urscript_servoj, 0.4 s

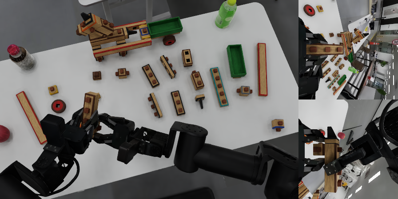R joints -28 -19 66 -91 -1 4 -1, 437 172 189, 51 85 -15, 77 -38 51, 48. L joints -25 73 -50 -124 79 15 15, 463 171 240, 71 -52 -48, -51 -85 16, 31. Camera 239 46 1045, 27 -7 -96, -25 -97 0
servoj([-0.4925, -0.3295, 1.1560, -1.5937, -0.0211, 0.0714, -0.0142]) # right
rq_move(139) # right
servoj([-0.4406, 1.2813, -0.8729, -2.1719, 1.3834, 0.2636, 0.2562]) # left
rq_move(180) # left

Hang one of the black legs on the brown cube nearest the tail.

servoj([-0.4177, -0.4959, 1.1321, -1.7922, -0.0417, 0.1145, -0.0302]) # right
rq_move(136) # right
servoj([-0.4414, 1.2806, -0.8725, -2.1758, 1.3852, 0.2653, 0.2563]) # left
rq_move(255) # left
